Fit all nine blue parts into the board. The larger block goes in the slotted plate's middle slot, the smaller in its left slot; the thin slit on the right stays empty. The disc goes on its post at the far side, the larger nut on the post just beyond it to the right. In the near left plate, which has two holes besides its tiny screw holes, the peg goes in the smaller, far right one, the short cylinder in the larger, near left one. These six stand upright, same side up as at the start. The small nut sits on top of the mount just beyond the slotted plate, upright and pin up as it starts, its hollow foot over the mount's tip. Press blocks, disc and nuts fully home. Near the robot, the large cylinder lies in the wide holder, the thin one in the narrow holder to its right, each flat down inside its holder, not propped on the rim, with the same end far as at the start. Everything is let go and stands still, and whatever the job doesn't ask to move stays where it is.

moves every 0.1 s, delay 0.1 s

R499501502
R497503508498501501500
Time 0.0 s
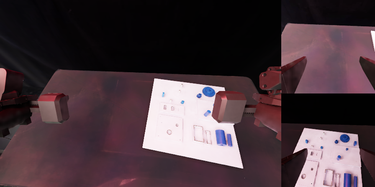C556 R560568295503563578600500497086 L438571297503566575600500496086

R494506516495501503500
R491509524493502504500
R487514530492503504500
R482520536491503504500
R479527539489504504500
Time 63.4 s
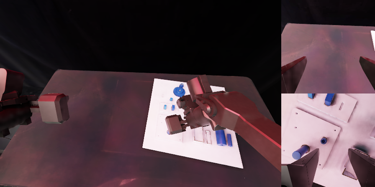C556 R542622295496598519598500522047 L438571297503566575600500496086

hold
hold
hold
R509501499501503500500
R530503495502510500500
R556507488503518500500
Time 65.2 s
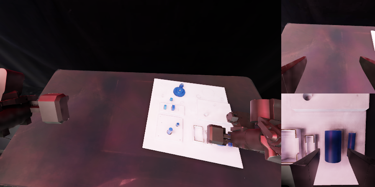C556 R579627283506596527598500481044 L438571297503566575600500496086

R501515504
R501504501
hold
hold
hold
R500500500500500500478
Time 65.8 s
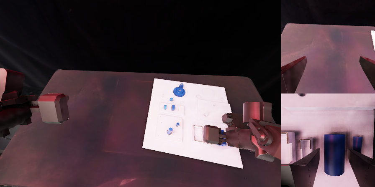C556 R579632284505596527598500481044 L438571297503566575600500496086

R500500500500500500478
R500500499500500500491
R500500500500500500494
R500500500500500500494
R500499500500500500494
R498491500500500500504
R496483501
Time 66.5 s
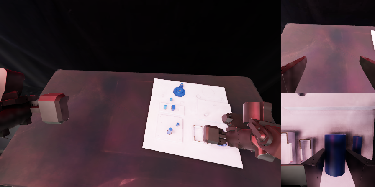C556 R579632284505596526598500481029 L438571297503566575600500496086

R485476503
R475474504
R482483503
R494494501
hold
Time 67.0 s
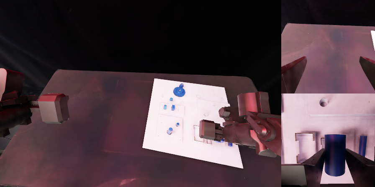C556 R572623285505596527598500480029 L438571297503566575600500496086

hold
hold
R491502503
R470506508
R453510510500499501500
R459509506
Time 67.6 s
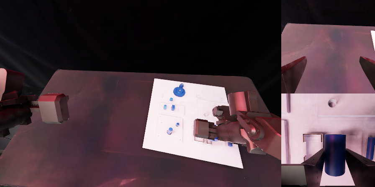C556 R565624287505596527598500481029 L438571297503566575600500496086

R481505502
R496501500
hold
hold
hold
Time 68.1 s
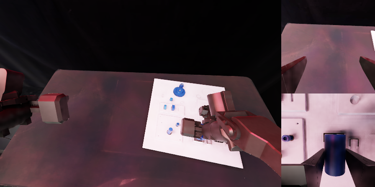C556 R557626288505596527598500481029 L438571297503566575600500496086

R500502500
R501503500
R500505499
R500505499
R499505499
R500504500
R500504500
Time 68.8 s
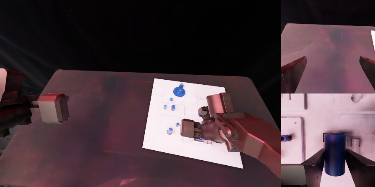C556 R557628288505596527598500481029 L438571297503566575600500496086

R500505500
R499505499
R500504499
R500504500
R500505500
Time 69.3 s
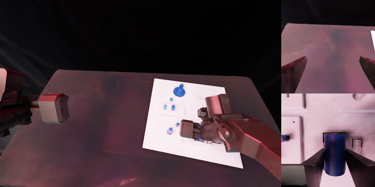C556 R557629288505596527598500481029 L438571297503566575600500496086

R500506499
R500505499
R500504499
R500504499
R500506499
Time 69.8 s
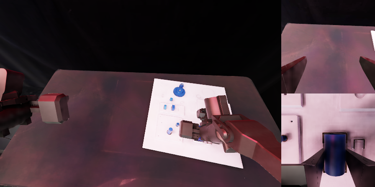C556 R557631288505596527598500481029 L438571297503566575600500496086

R500505499
R500504499
R500500500
hold
hold
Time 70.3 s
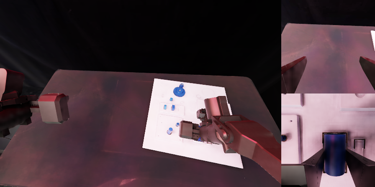C556 R557632288505596527598500481029 L438571297503566575600500496086

hold
hold
R500500500501500500514
R500499500501500500511
R500488500500500500507
R499477499
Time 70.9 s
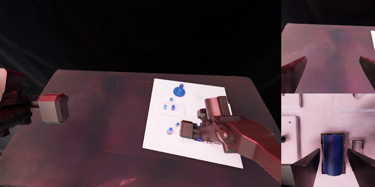C556 R558632288506596528598500481044 L438571297503566575600500496086

R508476498
R515483496
R511492497
R504497499
hold
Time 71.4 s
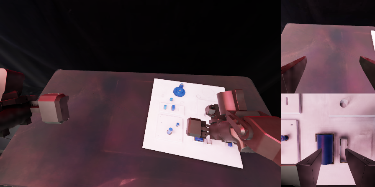C556 R561623288505596527598500481038 L438571297503566575600500496086

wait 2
R508502499
R529508497499502500500
R552514492499503500500
R564517486499504500500
R559516482499504500500
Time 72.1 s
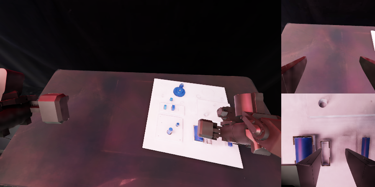C556 R575626286506596527598500478038 L438571297503566575600500496086

R540512485
R516505493
R503502498
hold
hold
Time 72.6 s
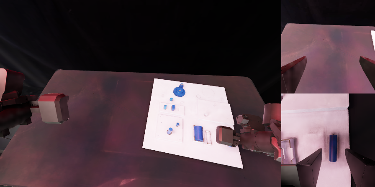C556 R588630281507596526597500476038 L438571297503566575600500496086

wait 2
R500505501
R500515503
R500518504
R500510502
R500502501
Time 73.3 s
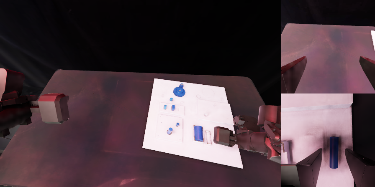C556 R589634282506596526597500476038 L438571297503566575600500496086

hold
hold
hold
R500500500500501500469
R500500500500501500469
R501500500500500499482
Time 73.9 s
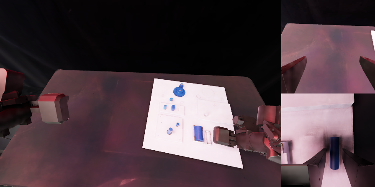C556 R588635282506596526597500475018 L438571297503566575600500496086

hold
hold
hold
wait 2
R498493500
R496486500
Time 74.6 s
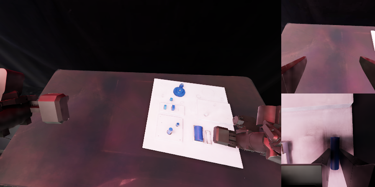C556 R589635282507596526597500475011 L438571297503566575600500496086

R488480502
R480478503
R486487502
R496495500
hold
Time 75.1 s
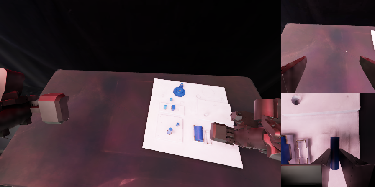C556 R583627283507596526597500475011 L438571297503566575600500496086

hold
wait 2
R490502502500499501500
R467506506500496501500
R450509507500494500500
R456509504500495500500
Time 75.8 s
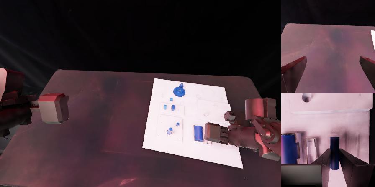C556 R575628284505596526598500479011 L438571297503566575600500496086

R480504501
R496501500
hold
hold
hold
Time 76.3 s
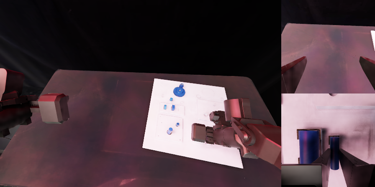C556 R567630285505596526598500481011 L438571297503566575600500496086

R500501500
R500503499
R500505500
R500505500
R500505499
R500504499
R500504499
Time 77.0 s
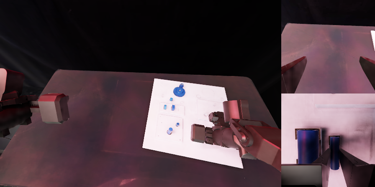C556 R567632285505596527598500481011 L438571297503566575600500496086

R500505500
R500506500
R500505500
R500504499
R500500500
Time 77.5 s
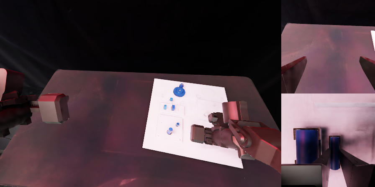C556 R567633285505596527598500481011 L438571297503566575600500496086

hold
hold
hold
hold
R500501500500500500511
R500500500500500500511
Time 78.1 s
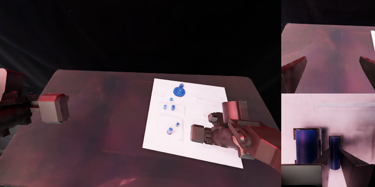C556 R567633285505596527598500481012 L438571297503566575600500496086

R500482500500500500508
R499466499
R499453489501500500538
R498452476500500500538
R499470484500500500526
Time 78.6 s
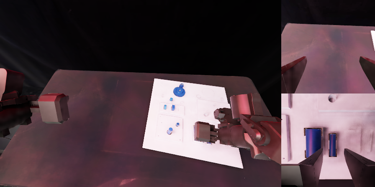C556 R567622284505596527598500482034 L438571297503566575600500496086

R500490495
hold
hold
hold
hold
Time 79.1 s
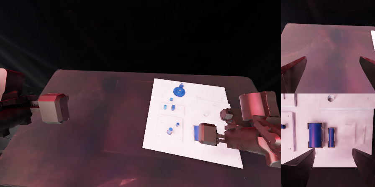C556 R567614279505596527598500482060 L438571297503566575600500496086

hold
hold
hold
hold
hold
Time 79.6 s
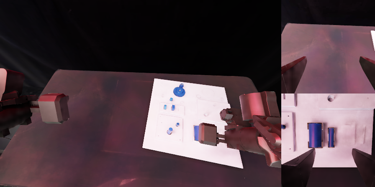C556 R567614279505596527598500482060 L438571297503566575600500496086

hold
hold
hold
hold
hold
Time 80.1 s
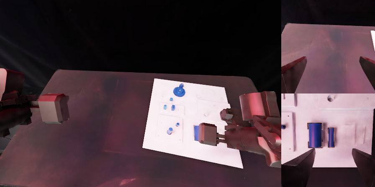C556 R567614279505596527598500482060 L438571297503566575600500496086

done
